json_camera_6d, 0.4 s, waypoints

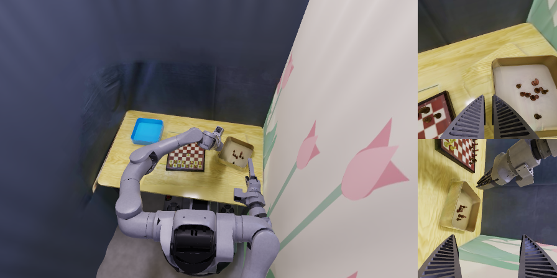R 209 160 1242, 0 -60 80, 1 -80 -60, 119. L 65 38 1466, 22 10 97, 87 42 -24, 14. Camera 1333, 3 -55 -83
{"right": {"position": [0.209, 0.160, 1.242], "rotation": [-1.000, -0.010, -0.010, 0.014, -0.801, -0.598], "gripper": 0.119}, "left": {"position": [0.065, 0.038, 1.466], "rotation": [0.435, -0.901, -0.007, 0.873, 0.423, -0.241], "gripper": 0.014}}

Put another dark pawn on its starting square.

{"right": {"position": [0.209, 0.160, 1.242], "rotation": [-1.000, -0.010, -0.010, 0.014, -0.801, -0.598], "gripper": 0.119}, "left": {"position": [0.154, 0.054, 1.462], "rotation": [0.465, -0.885, -0.004, 0.853, 0.449, -0.265], "gripper": 0.014}}
